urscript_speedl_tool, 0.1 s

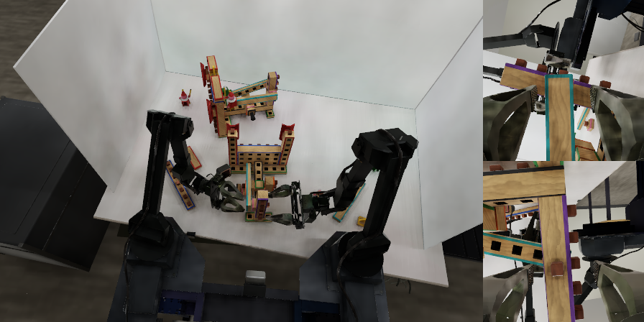R 95 865 332, -96 27 0, -2 -8 -100, 66. L 6 875 346, 87 -11 -49, -2 97 -25, 54. Camera 996, 1 87 50, 100 -1 0

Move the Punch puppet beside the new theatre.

speedl(in_tool([0.002, -0.036, -0.043, -0.03, 0.18, -0.34]), a=5) # right
rq_move(2) # right
speedl(in_tool([-0.008, -0.003, -0.029, -0.24, 0.05, 0.27]), a=5) # left
rq_move(13) # left
